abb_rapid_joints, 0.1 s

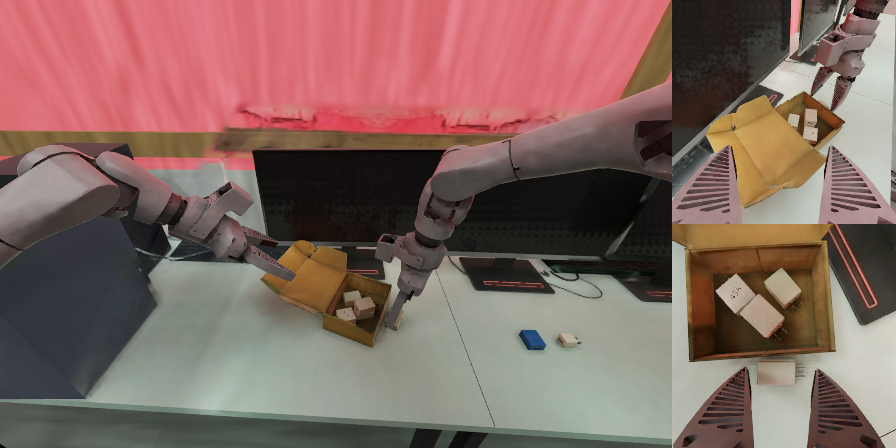R joints 58 -31 -129 -91 89 -51 16, 527 -125 41, 7 12 -99, 89 -46 0, 85. L joints 24 68 15 -118 -41 56 -52, 535 163 196, 34 -62 -71, -88 -48 0, 119. Base. Camera 49 24 607, 84 2 -54, 3 -100 1
T_ROB_R: MoveAbsJ [58.3,-30.5,-129.4,-91.4,88.6,-51.3,16.3], vmax, fine, tool0;
T_ROB_R: g_MoveTo 85.1;
T_ROB_L: MoveAbsJ [24.3,67.7,14.7,-117.9,-41.0,56.2,-52.0], vmax, fine, tool0;
T_ROB_L: g_MoveTo 118.6;
Set_base [0.0,0.0,0.0];

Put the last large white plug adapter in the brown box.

T_ROB_R: MoveAbsJ [57.0,-29.8,-129.7,-90.6,87.5,-50.2,16.4], vmax, fine, tool0;
T_ROB_R: g_MoveTo 86.7;
